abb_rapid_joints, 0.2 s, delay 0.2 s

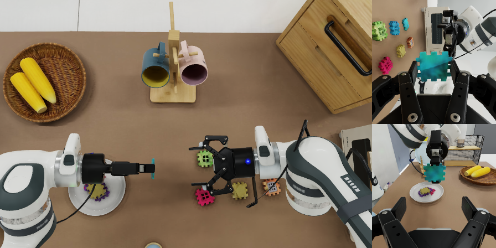R joints -7 7 23 -129 88 111 -130, 477 -11 225, -6 97 -22, 100 5 -3, 87. L joints -2 2 -7 -134 -86 102 45, 475 92 230, -2 -98 -21, -1 -21 98, 54. Camera 487 4 911, 15 -1 -99, -2 -100 1
T_ROB_R: MoveAbsJ [-7.4,6.6,23.0,-128.6,88.4,110.6,-130.4], vmax, fine, tool0;
T_ROB_R: g_MoveTo 87.2;
T_ROB_L: MoveAbsJ [-1.9,1.5,-6.7,-134.0,-85.9,101.7,44.6], vmax, fine, tool0;
T_ROB_L: g_MoveTo 54.1;

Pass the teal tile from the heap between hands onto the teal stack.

T_ROB_R: MoveAbsJ [-6.8,13.3,24.9,-125.5,98.1,105.7,-138.2], vmax, fine, tool0;
T_ROB_R: g_MoveTo 87.6;
T_ROB_L: MoveAbsJ [-2.8,5.3,-7.8,-134.7,-97.4,97.6,49.7], vmax, fine, tool0;
T_ROB_L: g_MoveTo 41.9;
